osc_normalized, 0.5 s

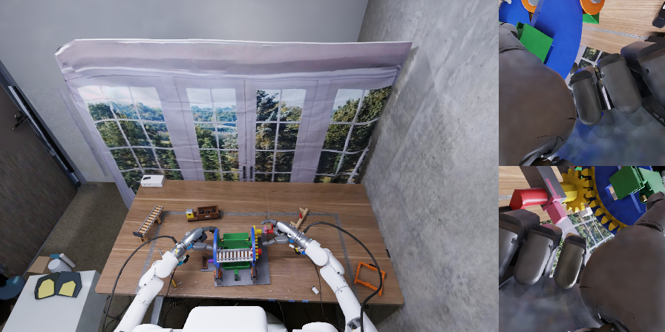R 518 -112 175, -5 80 -60, -100 -5 1, 93, tips -86 -109 226, -88 -221 226, -35 -148 128, -15 -150 123, 1 -156 117. L 511 127 138, 4 -80 -59, 100 5 0, 74, tips -67 129 221, -68 218 221, -27 155 120, -5 155 118, 13 161 109. Camera -129 -55 1312, 70 1 -71, 1 -100 -1

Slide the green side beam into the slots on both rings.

[-0.004, 0.103, -0.087, 0.003, 0.005, -0.002, -1.00, 0.000, 0.000, 0.000, 0.000, 0.000, 0.000, 0.000, 0.000, 0.000, 0.000, 0.000, 0.000, 0.000, 0.000, 0.000, 0.000, 0.000, 0.000, 0.000, 0.000, 0.000, -0.52, 0.000, 0.000, 0.000, 0.000, 0.000, 0.000, 0.000, 0.000, 0.000, 0.000, 0.000, 0.000, 0.000, 0.000, 0.000]
